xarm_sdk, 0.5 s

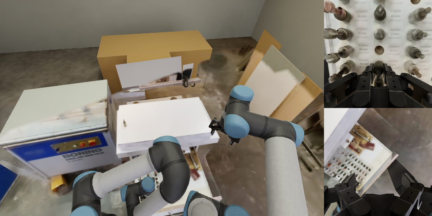R 327 -301 313, -3 0 -100, -64 -77 2, 85. L 207 71 -245, 0 1 -100, 18 -98 -1, 18. Camera -102 -1 987, 69 -1 -73, -1 -100 0
right.set_servo_cartesian([327.1, -300.6, 313.0, 179.0, 1.3, -39.9])
right.set_gripper_position(849)
left.set_servo_cartesian([206.9, 71.1, -245.4, -179.6, -0.2, 10.2])
left.set_gripper_position(175)

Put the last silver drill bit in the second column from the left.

right.set_gripper_position(850)
left.set_servo_cartesian([207.0, 71.1, -245.4, -179.6, -0.2, 9.9])
left.set_gripper_position(296)
